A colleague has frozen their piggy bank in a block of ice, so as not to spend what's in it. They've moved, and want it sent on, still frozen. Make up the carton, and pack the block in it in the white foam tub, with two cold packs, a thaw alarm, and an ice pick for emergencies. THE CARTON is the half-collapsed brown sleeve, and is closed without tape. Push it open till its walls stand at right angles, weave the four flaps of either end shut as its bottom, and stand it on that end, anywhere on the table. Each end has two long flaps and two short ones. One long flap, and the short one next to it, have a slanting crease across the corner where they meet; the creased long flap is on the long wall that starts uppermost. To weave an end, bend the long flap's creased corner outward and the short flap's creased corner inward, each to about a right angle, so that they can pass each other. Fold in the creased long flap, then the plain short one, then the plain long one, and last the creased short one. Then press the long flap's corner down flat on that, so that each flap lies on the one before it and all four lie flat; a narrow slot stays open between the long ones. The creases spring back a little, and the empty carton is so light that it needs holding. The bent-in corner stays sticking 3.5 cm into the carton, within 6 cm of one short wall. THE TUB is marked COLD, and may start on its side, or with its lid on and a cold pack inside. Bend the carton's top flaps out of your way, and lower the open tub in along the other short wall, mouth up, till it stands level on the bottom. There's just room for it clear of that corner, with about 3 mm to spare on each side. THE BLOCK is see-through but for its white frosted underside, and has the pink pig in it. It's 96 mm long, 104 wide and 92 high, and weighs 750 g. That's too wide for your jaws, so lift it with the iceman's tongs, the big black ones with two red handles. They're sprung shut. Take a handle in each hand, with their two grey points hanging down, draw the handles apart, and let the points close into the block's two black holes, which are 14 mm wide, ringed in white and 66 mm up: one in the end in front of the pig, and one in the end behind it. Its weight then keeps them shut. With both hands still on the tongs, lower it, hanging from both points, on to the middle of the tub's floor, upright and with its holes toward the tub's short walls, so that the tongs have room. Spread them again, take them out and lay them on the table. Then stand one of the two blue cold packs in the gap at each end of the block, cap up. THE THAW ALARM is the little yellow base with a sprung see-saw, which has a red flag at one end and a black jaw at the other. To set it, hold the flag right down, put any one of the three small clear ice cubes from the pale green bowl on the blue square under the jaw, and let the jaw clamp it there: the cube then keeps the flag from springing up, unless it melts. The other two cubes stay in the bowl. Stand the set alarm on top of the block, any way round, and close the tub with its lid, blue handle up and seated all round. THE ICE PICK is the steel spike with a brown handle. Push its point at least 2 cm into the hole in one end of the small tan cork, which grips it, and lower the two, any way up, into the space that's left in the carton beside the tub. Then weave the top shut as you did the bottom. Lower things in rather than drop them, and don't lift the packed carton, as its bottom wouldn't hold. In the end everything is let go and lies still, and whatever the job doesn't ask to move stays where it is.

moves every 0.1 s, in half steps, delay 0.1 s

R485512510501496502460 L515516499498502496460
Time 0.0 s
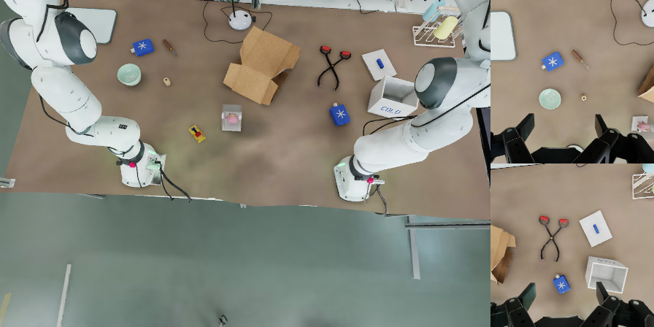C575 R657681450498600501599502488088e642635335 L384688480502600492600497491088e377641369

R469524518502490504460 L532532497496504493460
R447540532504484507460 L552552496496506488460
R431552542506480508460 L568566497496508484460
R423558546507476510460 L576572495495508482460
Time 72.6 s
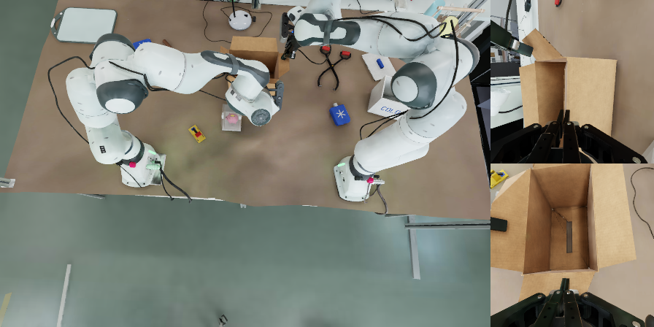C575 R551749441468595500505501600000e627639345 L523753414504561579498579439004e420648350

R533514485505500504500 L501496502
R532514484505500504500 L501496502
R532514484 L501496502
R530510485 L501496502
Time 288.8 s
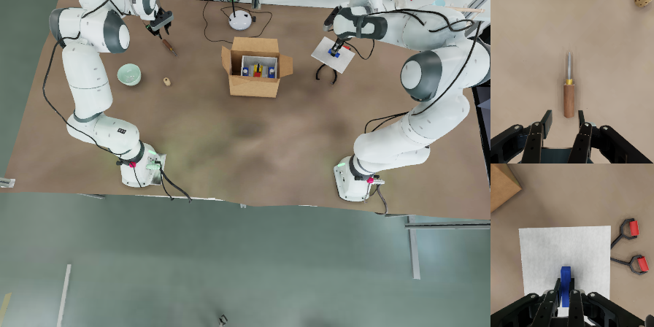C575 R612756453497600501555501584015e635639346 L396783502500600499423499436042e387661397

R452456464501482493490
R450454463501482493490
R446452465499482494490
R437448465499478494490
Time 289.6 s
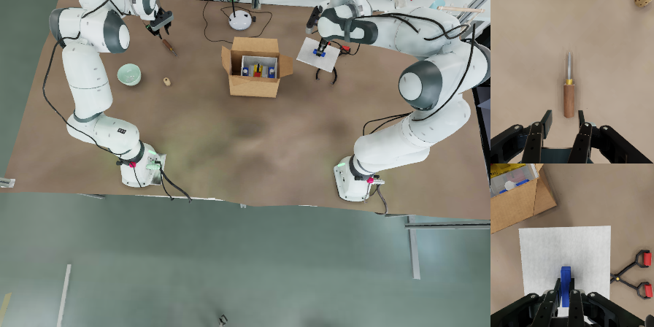C575 R591748447498600501538500593015e632637341 L396783502500600499423499436042e387661397

R448452473500484496490
R445452472500484496490
R443450473500482496490
R434446471500480496490
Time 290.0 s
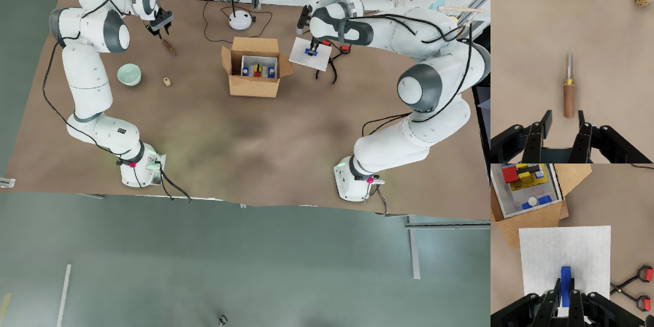C575 R580743444498600500529500596015e630637340 L396783502500600499423499436042e387661397

R449454474500484496490
R445454476500484496490
R441456476500482496490
R430456477500480496490
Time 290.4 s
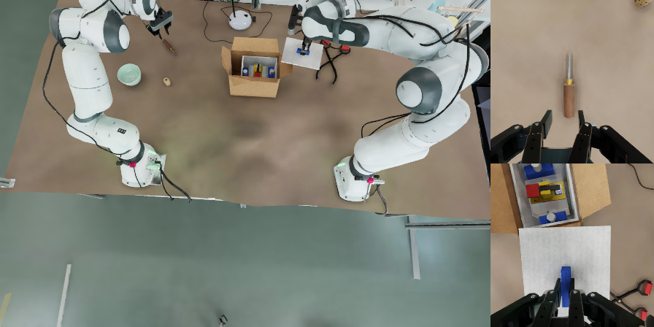C575 R570738441498600501521500598015e628637340 L396783502500600499423499436042e387661397

R446464483500486496490
R440472488500488496490
R435480495499488494490
R420484498499488494490
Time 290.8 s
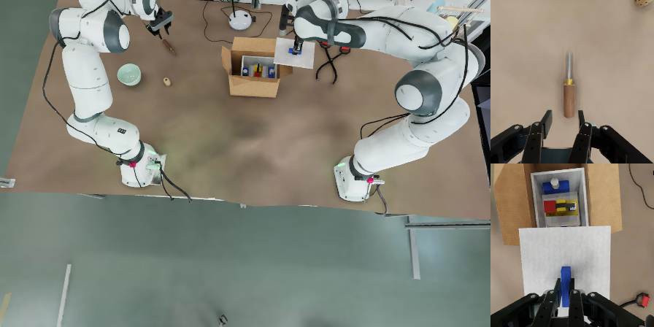C575 R559734437497600501513499599015e627638340 L396783502500600499423499436042e387661397

R437488503501492493490
R439494508502496490490
R446498514502500490490
R449500515502502490490
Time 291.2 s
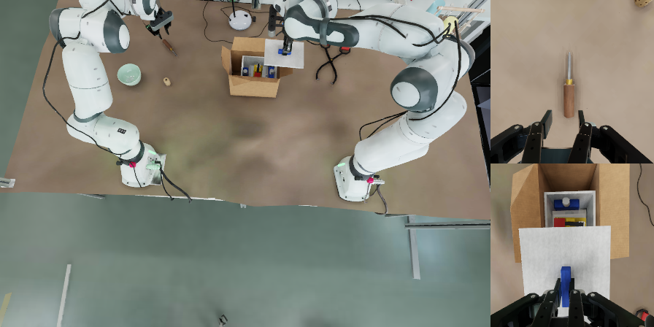C575 R548733436496600500507501600015e624639344 L396783502500600499423499436042e387661397

R454500515502502490490
R463500515503504489490
R476498514503504489490
R482496514503506489490
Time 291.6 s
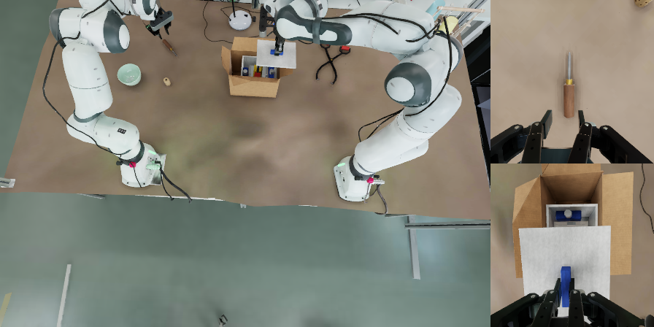C575 R540735436496600499506501600015e622642349 L396783502500600499423499436042e387661397

R488494513503506489490
R488494513505506488490
R488494513506504490490
R488496511506504490490
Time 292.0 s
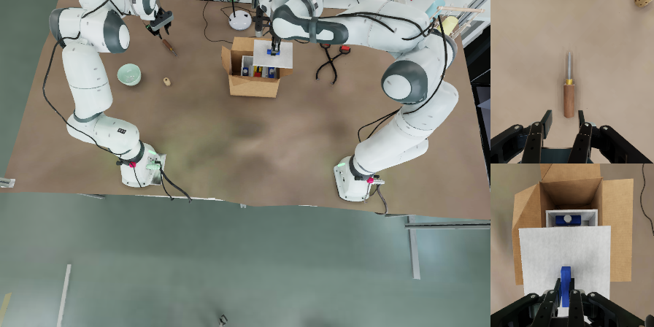C575 R537735437496600499506502600015e620643351 L396783502500600499423499436042e387661397

R488496511504504491490
R493496513503506489490
R499496512505506488490
R504494512505506488490
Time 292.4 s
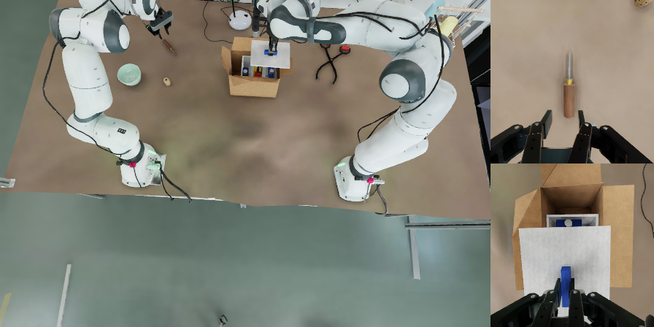C575 R535735437496600498506502600015e620644353 L396783502500600499423499436042e387661397

R507494510506504490490
R509492509506504490490
R509492509506504490490
R509492509506504490490
R509492509506504490490
R509492509506504490490
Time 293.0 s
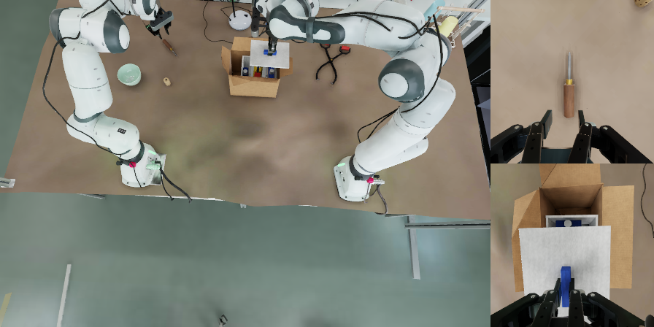C575 R535735437496600499506501600015e619644353 L396783502500600499423499436042e387661397

R506494508504504491490
R505496504502504495490
R502498504
R503500505
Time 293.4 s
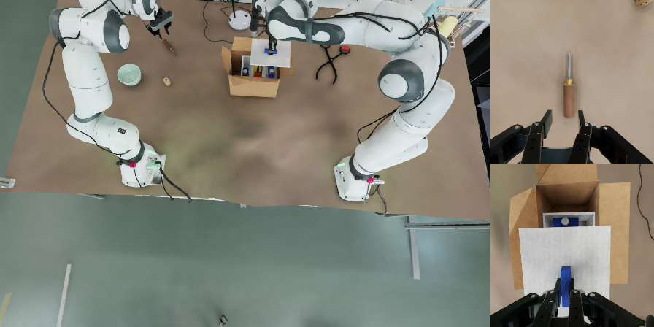C575 R535734437499600501507500600015e619644353 L396783502500600499423499436042e387661397

R505502504
R505502504
R505502504
R487506505502500499490
R469512505504500498490
R446516505504500500490
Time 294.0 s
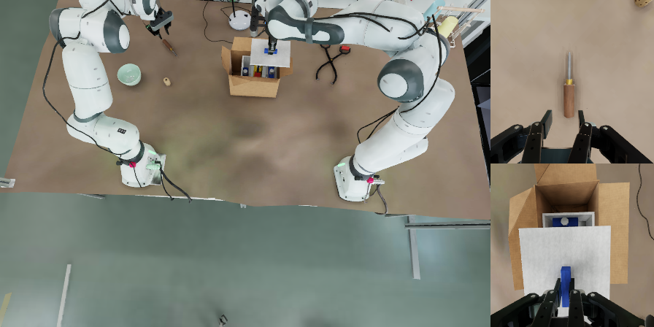C575 R534734438500600501508499600015e618645354 L396783502500600499423499436042e387661397

R430520504505500502490
R429524507505500502490
R435526509506500504490
R454542512507500505490
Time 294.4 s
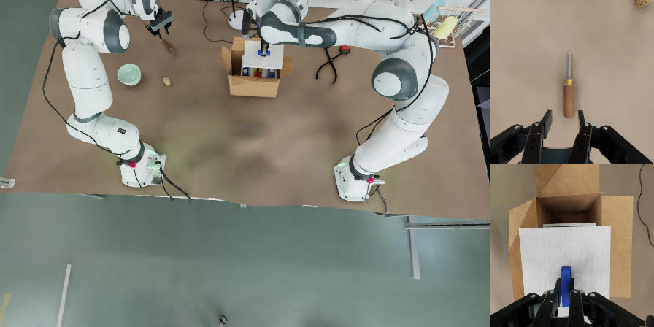C575 R525737437501600503507497600015e615648357 L396783502500600499423499436042e387661397

R473556514510500506490
R488570513511500508490
R497574508511500508490
R505558502509500504490
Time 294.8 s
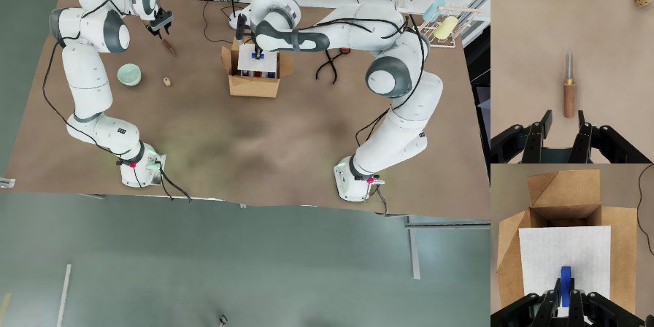C575 R521746439498600506507494600015e613650360 L396783502500600499423499436042e387661397

R512546501506500504490
R513538503505502502490
R511526503
R511528503
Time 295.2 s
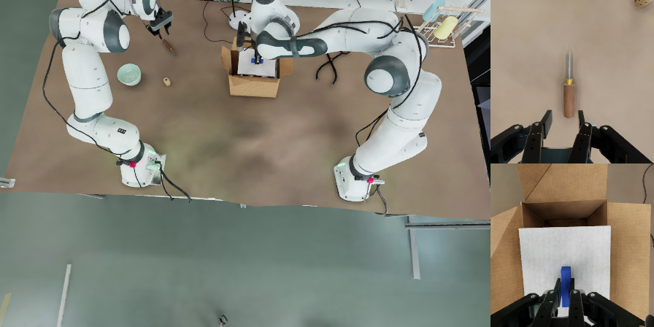C575 R521752438497600508508493599015e612651361 L396783502500600499423499436042e387661397

R508528503
R508528503
R508522503
R506520504
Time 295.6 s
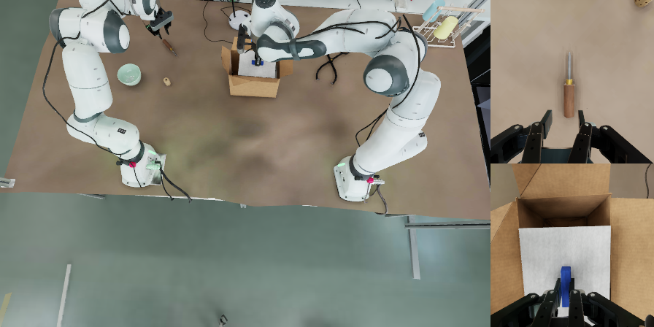C575 R522756438497600508508493599015e612651361 L396783502500600499423499436042e387661397

R506520504
R506516504
R506520504
R506520504
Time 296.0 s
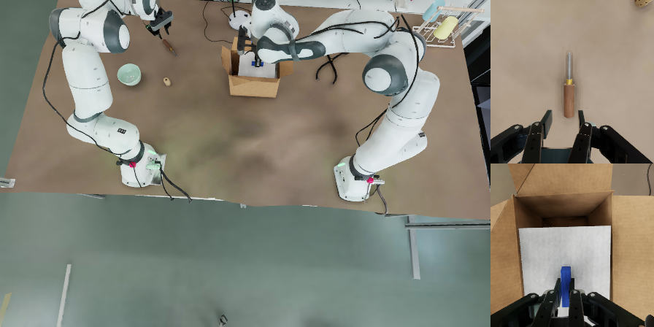C575 R522758439497600508508493599015e612652362 L396783502500600499423499436042e387661397

R506518504
R505512502
R505508502
R507504501
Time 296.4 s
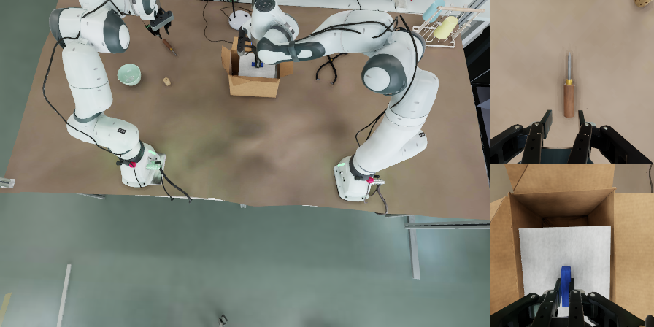C575 R522759439497600507508493599015e612652363 L396783502500600499423499436042e387661397

R507504501
R507504501
R507504501
R507504501
R507502501
R508500498
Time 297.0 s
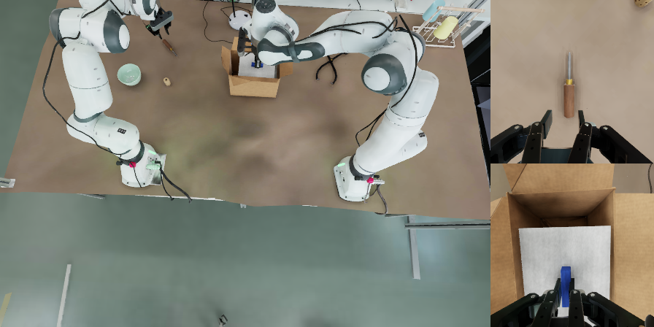C575 R522760439496600508508492599015e612652363 L396783502500600499423499436042e387661397

R508494498
R507494496
R507494496
R507494496
R507494496
R507494496
R507494496
R507494496
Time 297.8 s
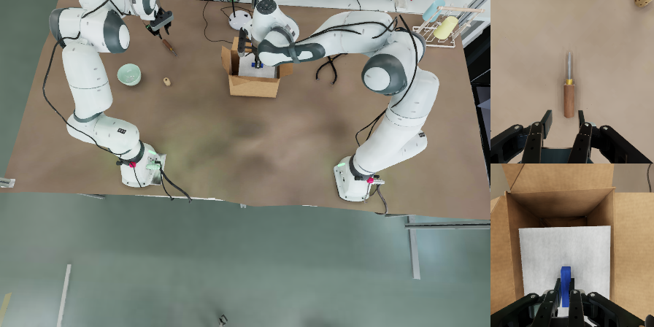C575 R522760439496600509508491599015e612652362 L396783502500600499423499436042e387661397

R505496497
R502496499
hold
hold
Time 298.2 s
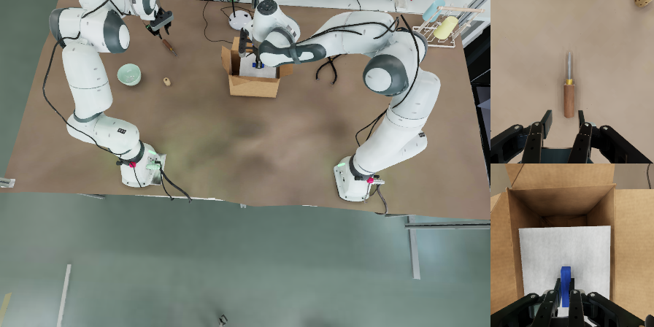C575 R523760439497599509508491599015e612651362 L396783502500600499423499436042e387661397

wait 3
R504498498
R509498495
R515500490
R520500487
R523500484
R525500483
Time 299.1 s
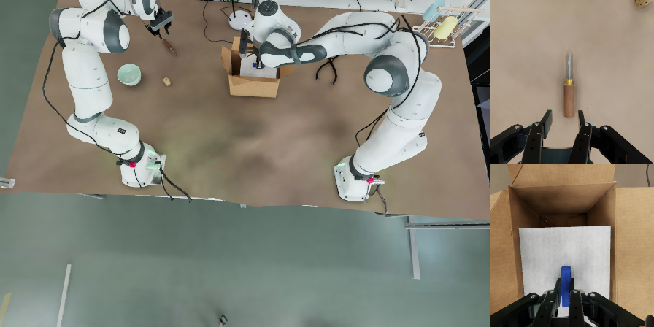C575 R524760438497599511508490599015e613650360 L396783502500600499423499436042e387661397

R520502483
R517502485
R513504486496500500514
R513506486496500500511
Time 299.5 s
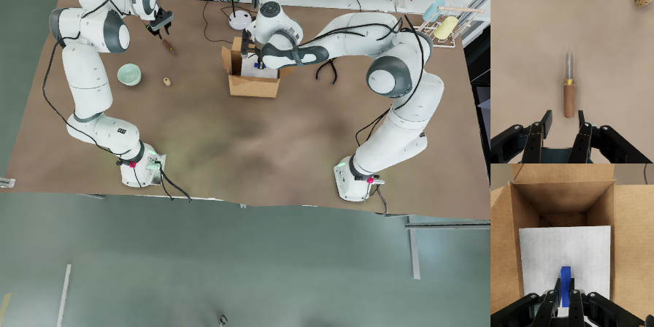C575 R525759438496599512508488599014e614649359 L396783502500600499423499436042e387661397

R513506486496500500511
R512504487
R509502491
R508500494
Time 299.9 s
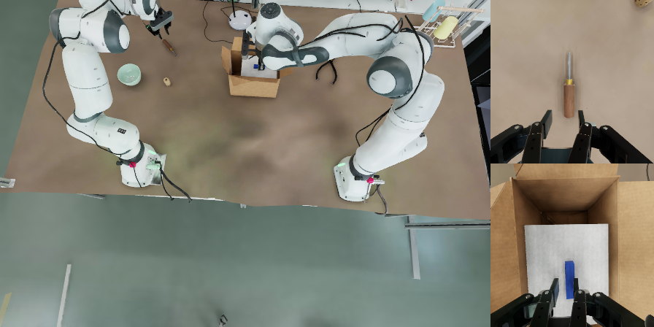C575 R526760437497599512508489599025e614649359 L396783502500600499423499436042e387661397

R506502495
R506502495
R506502495
R506502495
R506502495
R501502493491500500500
R493504490487500497500
R485504488484500495500
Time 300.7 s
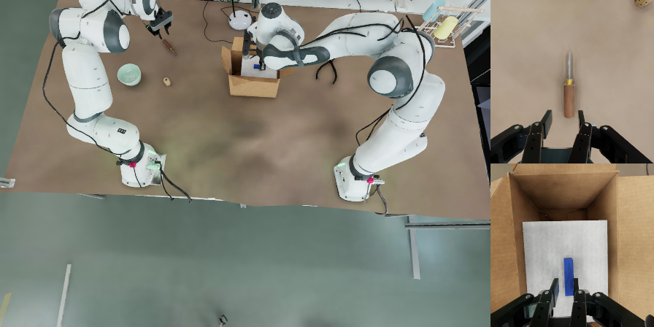C575 R527760437498599511509489599025e614649359 L396783502500600499423499436042e387661397

R478506489481498494500
R475506490482498496500
R471512492484498499500
R470520495487498500500
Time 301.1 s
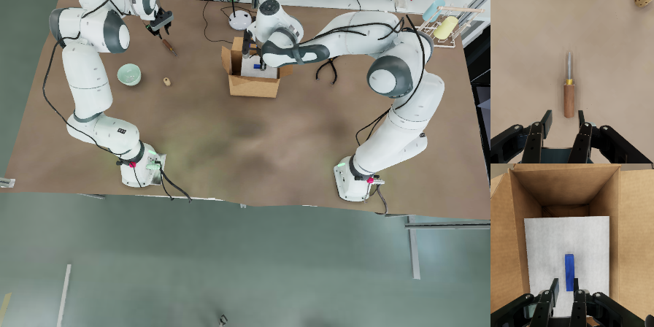C575 R528759437501600508509492599025e614649360 L396783502500600499423499436042e387661397

R470526495487498502500
R471528497487498502500
R471530497489498501500
R472534498489498501500
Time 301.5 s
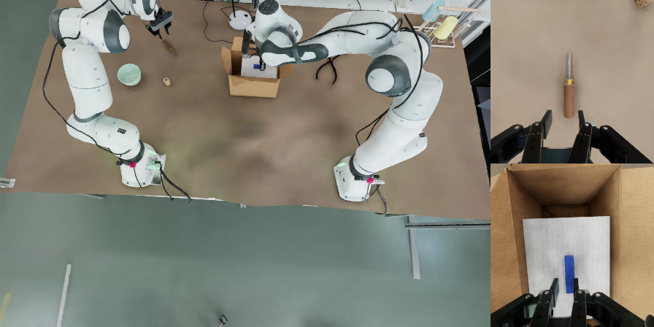C575 R528761437501600507509493599025e613650361 L396783502500600499423499436042e387661397

R472532498489496501500
R472528498491496500500
R474524498492496502500
R474522498492496502500
